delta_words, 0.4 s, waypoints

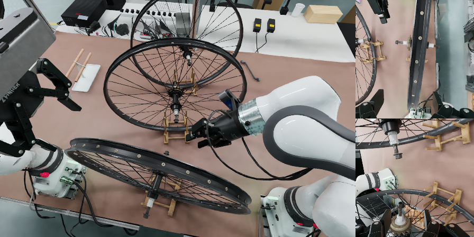R 56 507 198, -70 71 -6, 71 69 -13, 54. L -210 274 134, 19 98 -6, -19 -3 -98, 78. Camera 839, 0 87 49, 100 0 0

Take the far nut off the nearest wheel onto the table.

R left 67 down 29 near 15 tipnear 6 ccw 2 tipleft 2 open 1 L right 15 down 31 near 15 tipaway 2 cw 4 tipright 2 close 1
